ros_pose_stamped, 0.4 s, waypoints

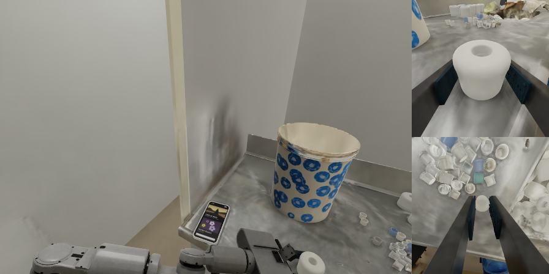R 333 -596 203, 1 -1 -100, -23 -97 0, 17. L 366 -262 151, 16 -92 -35, -99 -17 0, 54. Base. Camera 51 -3 666, 90 2 -43, 2 -100 0
right_pose: {position: {x: 0.3334, y: -0.5957, z: 0.2027}, orientation: {x: 0.993, y: -0.114, z: 0.003, w: 0.003}}
right_gripper: {position: 0.0171}
left_pose: {position: {x: 0.3660, y: -0.2622, z: 0.1507}, orientation: {x: 0.628, y: -0.529, z: 0.437, w: 0.368}}
left_gripper: {position: 0.0542}
base: {forward: 0.0000, left: 0.0000, turn_left: 0.000}

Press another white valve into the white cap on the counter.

right_pose: {position: {x: 0.3425, y: -0.4971, z: 0.2177}, orientation: {x: 0.986, y: -0.166, z: 0.005, w: 0.003}}
right_gripper: {position: 0.0102}
left_gripper: {position: 0.0138}
base: {forward: 0.0000, left: 0.0000, turn_left: -0.004}
